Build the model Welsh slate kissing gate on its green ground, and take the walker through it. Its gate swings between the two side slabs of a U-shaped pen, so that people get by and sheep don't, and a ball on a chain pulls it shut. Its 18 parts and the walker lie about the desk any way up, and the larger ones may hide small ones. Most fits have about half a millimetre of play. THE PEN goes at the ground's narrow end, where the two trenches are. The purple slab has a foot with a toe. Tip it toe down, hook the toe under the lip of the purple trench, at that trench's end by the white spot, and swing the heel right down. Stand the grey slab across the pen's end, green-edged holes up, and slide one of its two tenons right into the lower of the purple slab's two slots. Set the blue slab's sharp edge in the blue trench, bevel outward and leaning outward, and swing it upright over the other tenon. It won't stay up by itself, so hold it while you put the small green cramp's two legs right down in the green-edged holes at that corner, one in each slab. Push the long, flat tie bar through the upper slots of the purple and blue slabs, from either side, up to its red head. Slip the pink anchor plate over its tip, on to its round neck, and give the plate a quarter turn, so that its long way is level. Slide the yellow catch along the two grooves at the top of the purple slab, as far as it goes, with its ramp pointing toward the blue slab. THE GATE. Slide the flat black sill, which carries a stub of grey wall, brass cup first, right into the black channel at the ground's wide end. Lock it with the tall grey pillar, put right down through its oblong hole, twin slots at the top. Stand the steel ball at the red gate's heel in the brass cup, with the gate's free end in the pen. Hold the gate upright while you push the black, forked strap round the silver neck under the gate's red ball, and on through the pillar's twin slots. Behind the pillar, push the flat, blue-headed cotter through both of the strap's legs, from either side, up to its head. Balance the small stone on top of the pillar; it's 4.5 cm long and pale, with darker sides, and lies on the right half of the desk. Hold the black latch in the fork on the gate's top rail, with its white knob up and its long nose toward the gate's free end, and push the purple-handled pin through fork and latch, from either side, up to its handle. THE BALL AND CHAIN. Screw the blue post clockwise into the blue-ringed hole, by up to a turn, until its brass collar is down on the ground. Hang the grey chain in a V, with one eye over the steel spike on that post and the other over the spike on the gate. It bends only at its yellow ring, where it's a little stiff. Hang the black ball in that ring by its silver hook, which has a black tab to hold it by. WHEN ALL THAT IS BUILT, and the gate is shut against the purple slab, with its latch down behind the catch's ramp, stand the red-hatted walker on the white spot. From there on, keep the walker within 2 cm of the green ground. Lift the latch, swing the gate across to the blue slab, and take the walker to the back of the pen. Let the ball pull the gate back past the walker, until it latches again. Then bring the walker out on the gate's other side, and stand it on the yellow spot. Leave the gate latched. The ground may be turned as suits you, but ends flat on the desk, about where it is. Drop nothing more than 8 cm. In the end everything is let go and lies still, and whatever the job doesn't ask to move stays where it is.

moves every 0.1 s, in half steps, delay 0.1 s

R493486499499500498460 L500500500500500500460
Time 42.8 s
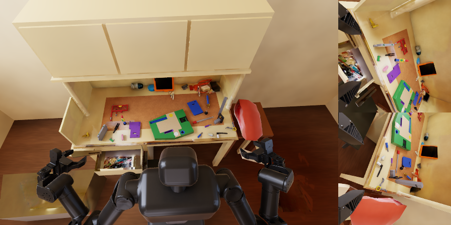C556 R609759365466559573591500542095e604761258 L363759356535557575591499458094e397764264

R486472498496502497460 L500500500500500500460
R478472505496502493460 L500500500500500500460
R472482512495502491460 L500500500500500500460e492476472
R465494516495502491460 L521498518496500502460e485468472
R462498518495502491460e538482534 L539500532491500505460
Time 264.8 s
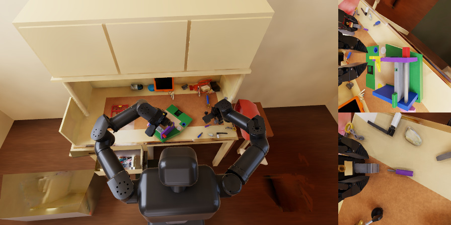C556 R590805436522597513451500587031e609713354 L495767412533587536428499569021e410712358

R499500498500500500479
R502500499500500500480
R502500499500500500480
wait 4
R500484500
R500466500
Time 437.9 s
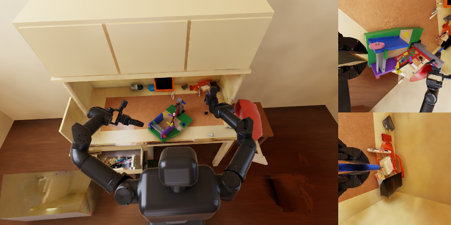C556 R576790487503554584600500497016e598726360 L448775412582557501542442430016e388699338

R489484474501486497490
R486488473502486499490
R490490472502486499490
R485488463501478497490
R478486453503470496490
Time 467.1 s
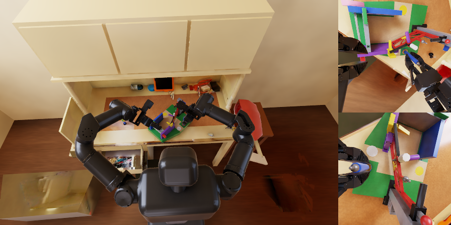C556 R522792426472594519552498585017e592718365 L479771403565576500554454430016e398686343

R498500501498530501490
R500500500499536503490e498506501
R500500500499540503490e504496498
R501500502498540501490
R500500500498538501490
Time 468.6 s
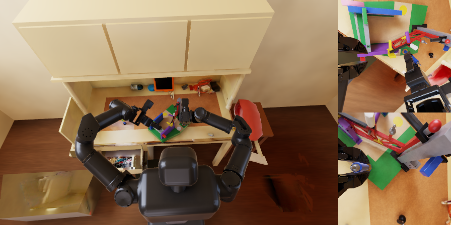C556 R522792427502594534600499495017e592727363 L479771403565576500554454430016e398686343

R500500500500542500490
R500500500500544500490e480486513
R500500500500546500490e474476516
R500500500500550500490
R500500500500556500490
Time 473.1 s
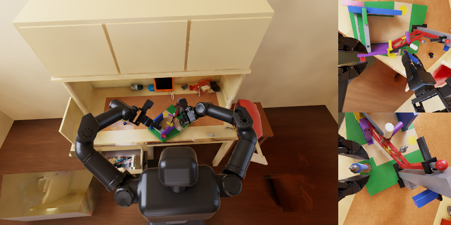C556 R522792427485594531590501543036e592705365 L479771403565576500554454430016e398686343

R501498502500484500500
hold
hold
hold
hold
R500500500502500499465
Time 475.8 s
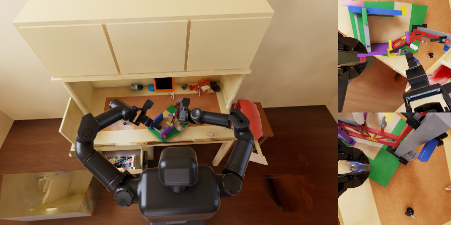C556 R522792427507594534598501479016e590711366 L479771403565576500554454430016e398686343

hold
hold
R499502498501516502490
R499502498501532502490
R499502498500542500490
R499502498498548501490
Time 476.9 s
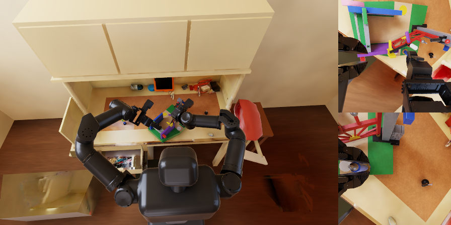C556 R523792427523594525571502429017e579716369 L479771403565576500554454430016e398686343

Re490492503
hold
hold
hold
R497500499499498498514
R497500499499498498514
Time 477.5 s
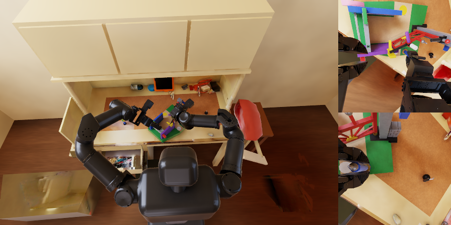C556 R523792427525594524566501425017e577716370 L479771403565576500554454430016e398686343

R497500499500498500512
R503500501500500500506
hold
hold
hold
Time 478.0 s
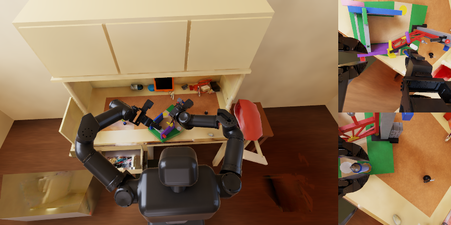C556 R522792427525594524567501426029e576715370 L479771403565576500554454430016e398686343

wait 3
R498480496
R494462492
R487448493
R485446492
R486444491
R486444491
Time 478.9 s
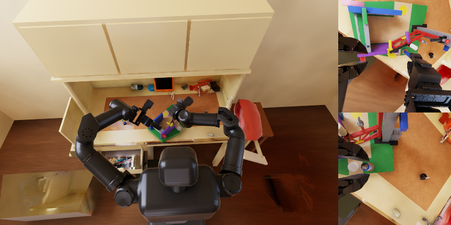C556 R521783425525594523567500426030e577711370 L479771403565576500554454430016e398686343

R487450493
R487454493
R491474496e497474499
R495488498
hold
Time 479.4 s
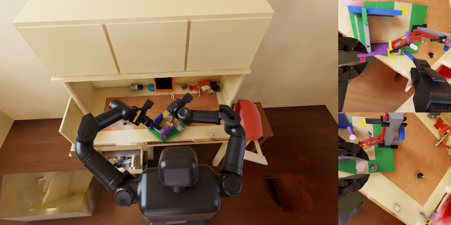C556 R519773423525594523567501426030e577705370 L479771403565576500554454430016e398686343

hold
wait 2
R509478504504502503507
R521456509505504504507
R544444520508508507506
R558446524513510507500
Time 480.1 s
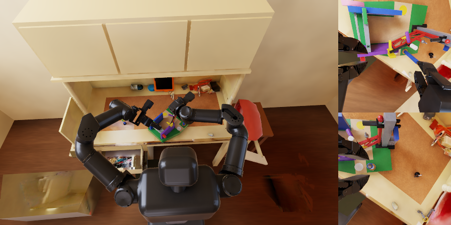C556 R522768425524594525566504425035e580702368 L479771403565576500554454430016e398686343

R582446527515514508500
R596444529518514509500
R609440527521516509500
R609440520523516509500
R608432512523516509500e579476440
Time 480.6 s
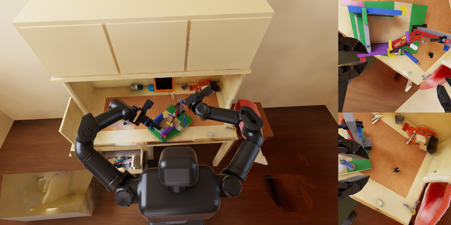C556 R545754431521591536555520419037e598698360 L479771403565576500554454430016e398686343

R604424504524516508500e574474434
R578442493514528510500
R550468483502538517500
R548532479489540517500
R564578485481540515500
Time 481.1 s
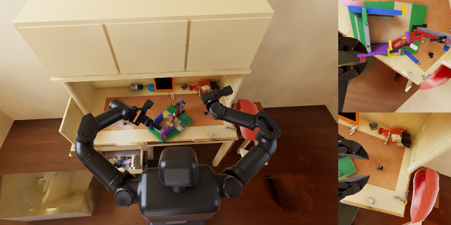C556 R566743430522589541531533411037e611696350 L479771403565576500554454430016e398686343

R579608483475538513500
R585604485478534509500
R590600482481532507500
R592600481483532507500
R591600480485530506500
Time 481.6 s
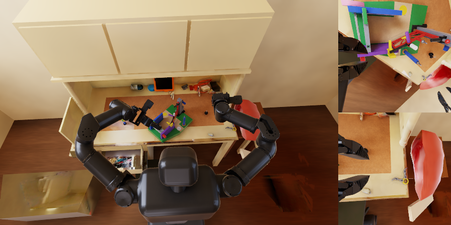C556 R585766426522596518499518402037e614704348 L479771403565576500554454430016e398686343

R590600478487530505500
R581594478489526506500e516558483
R571588481491522505500e514560484
R546572485493514504500
R528556490496508502500
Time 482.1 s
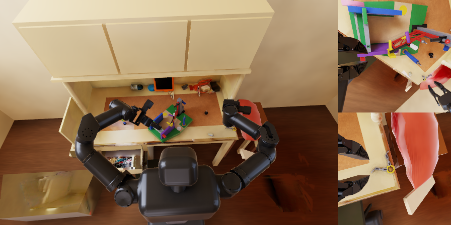C556 R605789422520598504477509403037e618716345 L479771403565576500554454430016e398686343

R512528496
R505512497
hold
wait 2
R503526501
R505550502
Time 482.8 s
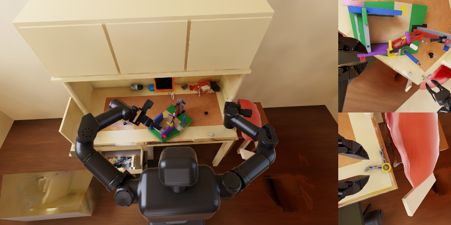C556 R607795421519598503475508404037e618719344 L479771403565576500554454430016e398686343

R506556499
R506544499e495538498
R505536502e495542496
R501538497
R499522498
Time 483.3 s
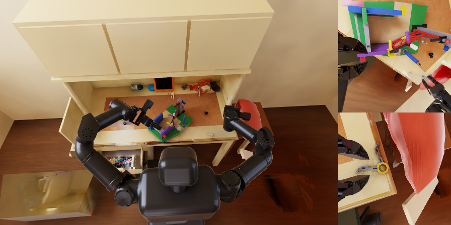C556 R609806422520598503475508404037e617726344 L479771403565576500554454430016e398686343

R500508500
hold
hold
hold
R498500501500500500464
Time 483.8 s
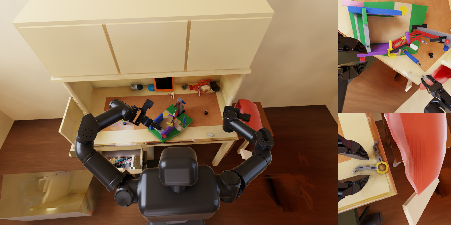C556 R609807422519598503475508404037e617727344 L479771403565576500554454430016e398686343

R498500501500500500464
R500500500500500500473
R500500500500500500492
R500500500500500500492
R500500500500500500492
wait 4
R500482500
R500466500
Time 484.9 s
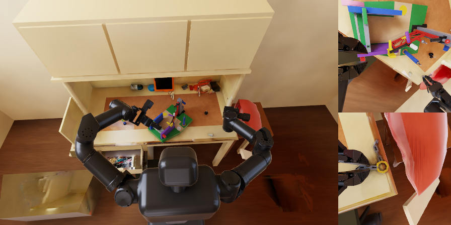C556 R609807422519598503475507404009e617727344 L479771403565576500554454430016e398686343

R501454502
R503452501
R503456501e506496495
R501460502e504498495
R497480499
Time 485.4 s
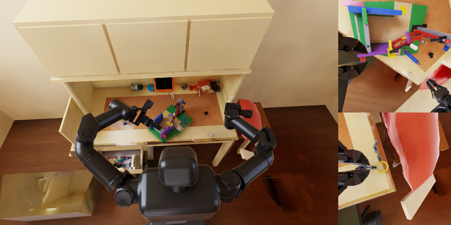C556 R609797422520598503475508404009e618724343 L479771403565576500554454430016e398686343

R500492500
hold
hold
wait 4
R487488505503486489492 L500500500500500500510
R473474509508472480492 L500500500500500500510
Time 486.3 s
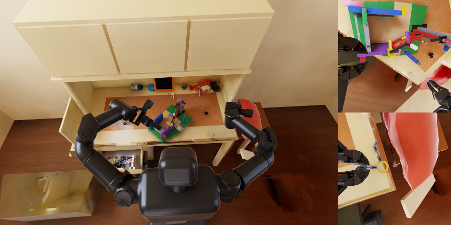C556 R609795422519598503475508404009e618724343 L479771403565576500554454430016e398686343

R452472516514458470492 L516504492513514502508
R445474520518452466492 L529508482528530506500
R431472520521444462492 L555514476537542501500
R424468524524440460492e495470512 L568520476539544498500
R423464525527440461492e493466513 L575520470536542495500
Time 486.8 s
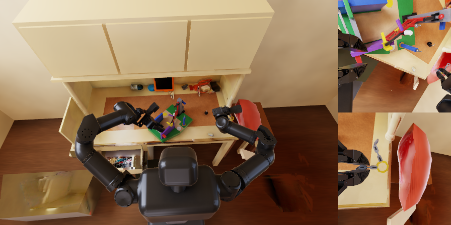C556 R599787427540587528514524404009e618722344 L484772401563578502542469415026e398686342

R428456526530442462492 L575514470535538493500
R432454524530442462492 L589502467541540488500
R431452527532442458492 L602496462547544482500
R441448526534446457492 L605484454548544479500
R452448525533448456492 L599476453547540478500
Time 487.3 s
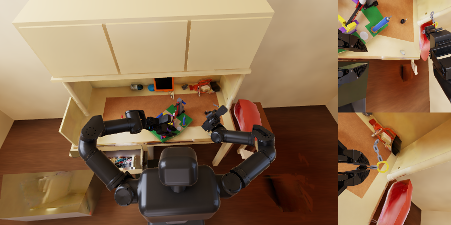C556 R579772436538552576574532441009e619717344 L507774394572569507502509400026e399692347

R464446526532450454492 L589466451548536475500e503536514
R471446526533452451492 L582462450548534475500e503536514
R482448525533456447492 L570456452548528475500
R488452524532458445492 L560454455548526475500
R494458523530458441492 L547456455547522478500
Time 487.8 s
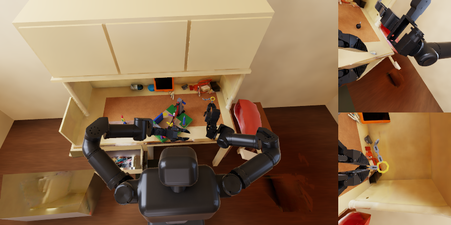C556 R569756443511512599599503488009e622714339 L527764384587548511481554418026e401698350

R500462522530460437492 L538458460548520479500
R504470521527464434492 L525462462554516483500
R506476520525464435492 L516470467560512485500
R507482517524464433492 L502488474558508490500
R512490514522466430492 L492500484555504494500e490510494
